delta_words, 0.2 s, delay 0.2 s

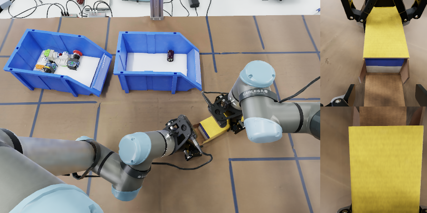R 239 750 302, -1 100 0, -47 0 88, 68. L 123 737 240, 62 71 34, 47 1 -88, 87. Camera 771, 0 90 44, 100 0 0

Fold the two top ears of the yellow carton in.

R right 0 tipaway 0 close 19 L right 17 away 10 tipaway 0 close 40
